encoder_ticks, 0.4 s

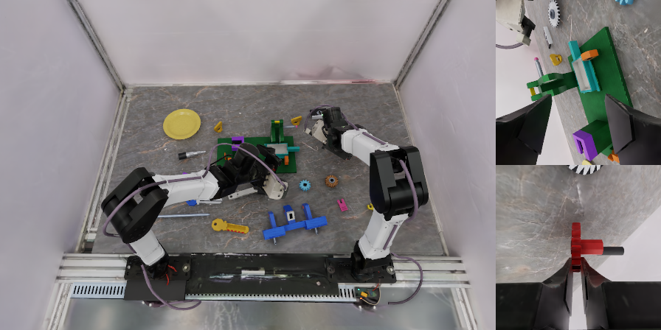R joints 11 105 66 -28 25 -45, 389 -322 56, 42 -34 -84, 66 -52 54, 10. L joints -48 97 50 13 8 79, 321 -36 109, 45 -71 -54, -52 28 -81, 70. Camera -160 0 962, 48 4 -88, 2 -100 -3
2170,3248,2794,1734,2330,1535,10,1497,3150,2622,2199,2134,2946,70

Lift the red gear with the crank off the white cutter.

2201,3180,2666,1954,2463,1735,0,1497,3150,2622,2199,2134,2946,70
